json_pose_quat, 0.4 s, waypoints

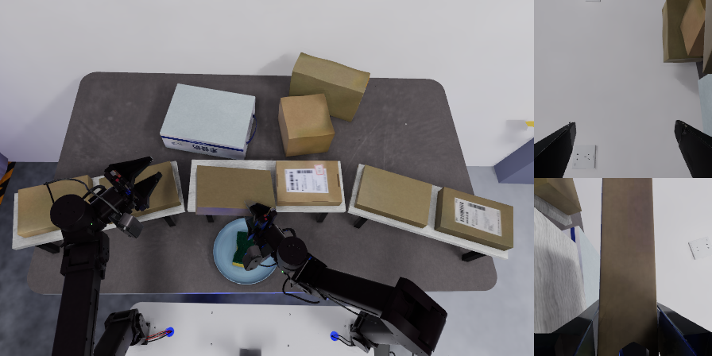R 293 17 216, 79 61 -2, 20 -22 96, 35. L 329 228 340, 74 -67 1, 1 0 -100, 79. Camera -13 0 1041, 42 -4 -91, 0 -100 4
{"right": {"position": [0.293, 0.017, 0.216], "rotation": [0.211, 0.405, 0.588, 0.667], "gripper": 0.035}, "left": {"position": [0.329, 0.228, 0.340], "rotation": [0.291, -0.285, 0.644, -0.648], "gripper": 0.079}}

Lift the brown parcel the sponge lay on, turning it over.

{"right": {"position": [0.285, -0.007, 0.263], "rotation": [-0.201, 0.589, 0.405, 0.670], "gripper": 0.024}, "left": {"position": [0.329, 0.225, 0.339], "rotation": [0.287, -0.281, 0.646, -0.650], "gripper": 0.078}}
